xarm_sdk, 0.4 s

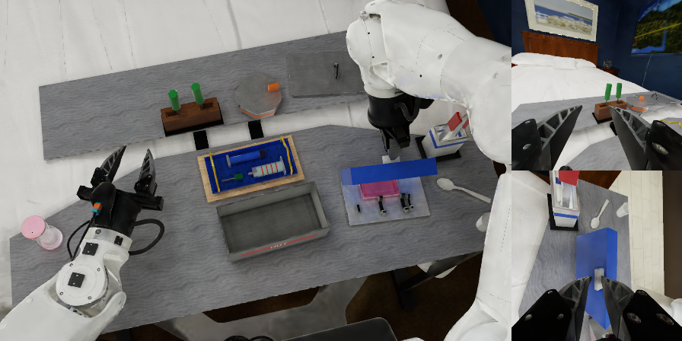R 394 -263 250, -41 -14 -90, -91 8 40, 21. L 472 199 286, 91 -40 -12, -39 -92 9, 44. Camera 72 65 1143, 35 -8 -93, -22 -98 0
right.set_servo_cartesian([393.8, -262.7, 250.2, 155.9, -9.1, -90.9])
right.set_gripper_position(224)
left.set_servo_cartesian([472.4, 199.4, 285.6, 144.9, -81.3, 11.6])
left.set_gripper_position(456)

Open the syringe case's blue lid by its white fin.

right.set_servo_cartesian([414.4, -263.9, 245.9, 159.1, -9.5, -90.8])
right.set_gripper_position(208)
left.set_servo_cartesian([472.5, 199.4, 285.7, 144.5, -81.4, 12.0])
left.set_gripper_position(459)
